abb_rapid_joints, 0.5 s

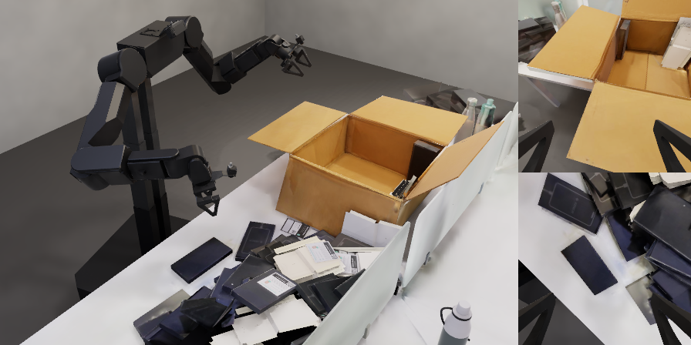R joints -25 58 18 -93 -65 22 88, 522 -398 281, 19 13 -97, 57 -82 0, 99. L joints 8 -37 24 110 43 -6 -71, 543 443 387, 85 0 -53, -1 -100 -1, 99. Torso joints 20. Base. Camera 1130 -1504 1249, -31 76 -56, 93 38 0
T_ROB_R: MoveAbsJ [-24.5,57.6,18.1,-92.9,-64.8,21.9,87.7], vmax, fine, tool0;
T_ROB_R: g_MoveTo 98.7;
T_ROB_L: MoveAbsJ [7.9,-37.4,24.2,110.3,43.0,-6.4,-70.9], vmax, fine, tool0;
T_ROB_L: g_MoveTo 99.1;
Set_torso [20.0];
Set_base [0.0,0.0,0.0];

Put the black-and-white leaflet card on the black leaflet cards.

Set_base [23.1,8.9,0.0];
